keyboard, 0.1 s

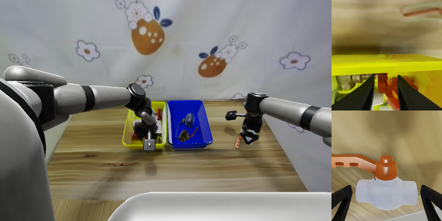R 377 606 431, 17 98 -11, 51 1 86, 88. L -86 584 390, -20 98 -3, -97 -20 -11, 29. Base. Camera 638, 0 72 69, 100 0 0

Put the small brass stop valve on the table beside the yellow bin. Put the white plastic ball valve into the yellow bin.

R> f2 L> a1 f2 s1
